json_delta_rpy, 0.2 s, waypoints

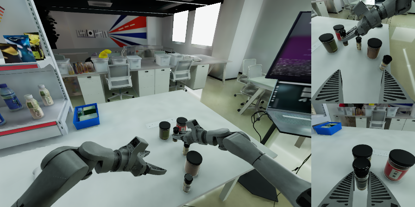R 683 -122 113, 66 50 -56, 60 -80 0, 40. L 430 18 177, 45 -59 -67, -79 -61 1, 115. Base. Camera 46 26 716, 87 -1 -49, 0 -100 1

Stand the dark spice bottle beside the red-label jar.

{"right": {"position": {"x": 11.1, "y": -28.1, "z": 0.1}, "rotation": {"roll": 0.1, "pitch": -0.1, "yaw": -1.0}, "grip": 0.13}, "left": {"position": {"x": 2.9, "y": -27.5, "z": -6.0}, "rotation": {"roll": 0.6, "pitch": 1.0, "yaw": -1.0}}}
